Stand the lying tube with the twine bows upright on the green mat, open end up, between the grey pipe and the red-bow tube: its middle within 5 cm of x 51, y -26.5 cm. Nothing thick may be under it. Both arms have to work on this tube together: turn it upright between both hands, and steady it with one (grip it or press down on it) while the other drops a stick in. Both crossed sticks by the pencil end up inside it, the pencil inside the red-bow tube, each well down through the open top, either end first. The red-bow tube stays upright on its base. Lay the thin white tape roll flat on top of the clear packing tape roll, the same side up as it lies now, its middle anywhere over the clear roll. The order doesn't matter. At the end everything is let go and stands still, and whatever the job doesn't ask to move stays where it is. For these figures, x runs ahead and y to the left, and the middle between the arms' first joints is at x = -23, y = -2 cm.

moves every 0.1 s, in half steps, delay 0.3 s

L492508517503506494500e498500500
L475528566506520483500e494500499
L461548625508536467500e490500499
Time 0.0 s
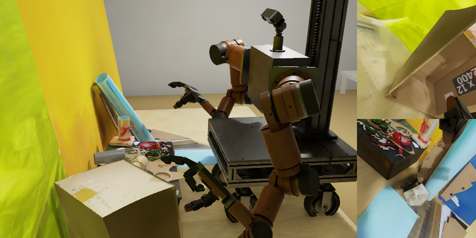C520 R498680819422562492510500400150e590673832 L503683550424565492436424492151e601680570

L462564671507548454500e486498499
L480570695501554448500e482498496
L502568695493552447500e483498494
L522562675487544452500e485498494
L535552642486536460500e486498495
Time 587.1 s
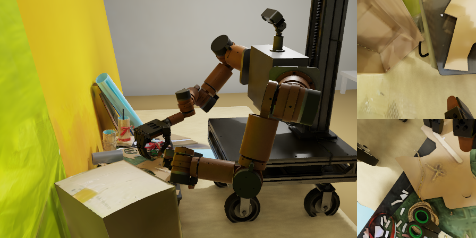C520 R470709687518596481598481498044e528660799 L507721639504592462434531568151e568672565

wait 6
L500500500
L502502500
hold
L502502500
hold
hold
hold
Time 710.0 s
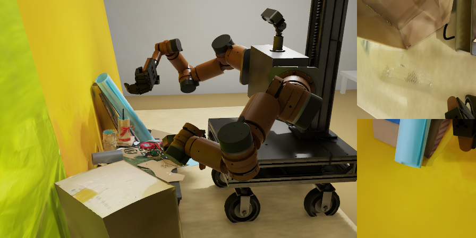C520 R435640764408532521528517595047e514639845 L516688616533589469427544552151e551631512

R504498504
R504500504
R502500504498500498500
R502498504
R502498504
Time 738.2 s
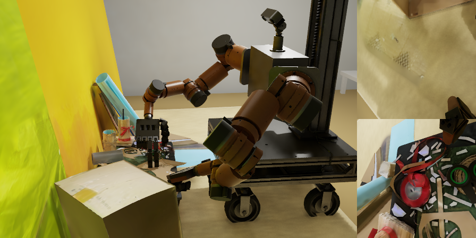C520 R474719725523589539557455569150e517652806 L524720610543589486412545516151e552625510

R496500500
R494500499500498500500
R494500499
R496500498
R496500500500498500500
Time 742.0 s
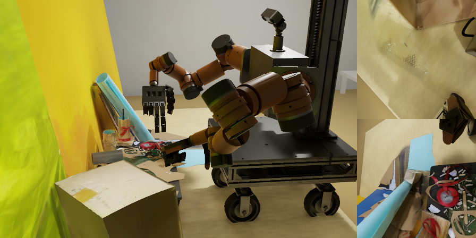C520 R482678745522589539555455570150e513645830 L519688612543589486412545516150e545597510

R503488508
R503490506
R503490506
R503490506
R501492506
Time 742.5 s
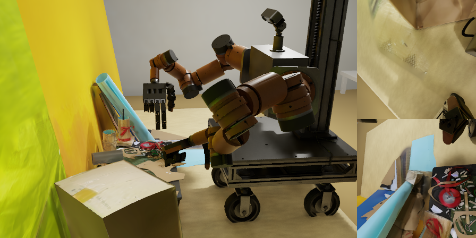C520 R483675747522589539555455570150e513644832 L519688612543589486412545516150e545597510

R502494504
R502494504
R502494504
R502494502
R502494502
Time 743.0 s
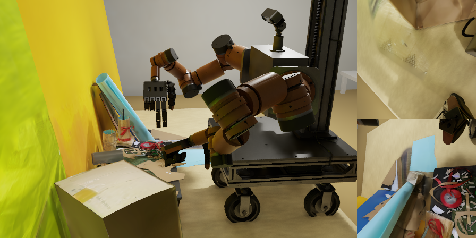C520 R483673748522589539555455570150e513644833 L519688612543589486412545516150e545597510

R502494504
R502496504
R502496502
R502496502
R502496502
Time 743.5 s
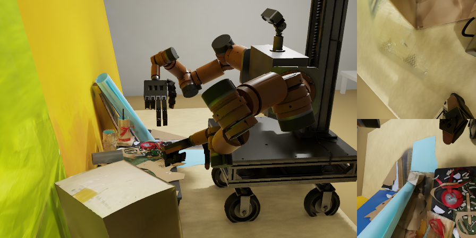C520 R484671750522589539555455570150e513643834 L519688612543589486412545516150e545597510

R502496502
R500496502
R500496502
R502496502
R502496502
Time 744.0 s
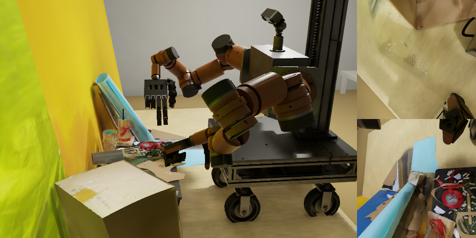C520 R484670750522589539555455570150e513643835 L519688612543589486412545516150e545597510

R502496502
hold
hold
hold
hold
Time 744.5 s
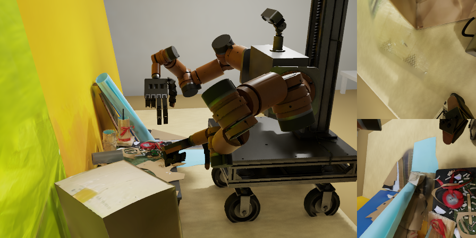C520 R484670751522589539555455570150e512643835 L519688612543589486412545516150e545597510

hold
hold
hold
hold
hold
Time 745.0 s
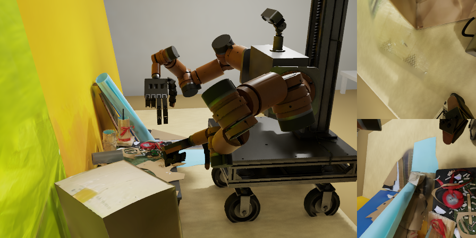C520 R484669751522589539555455570150e512643835 L519688612543589486412545516150e545597510

hold
hold
hold
hold
hold
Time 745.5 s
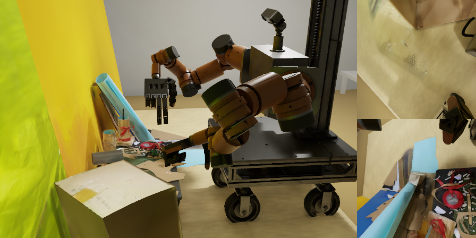C520 R484669751522589539555455570150e512643835 L519688612543589486412545516150e545597510

done
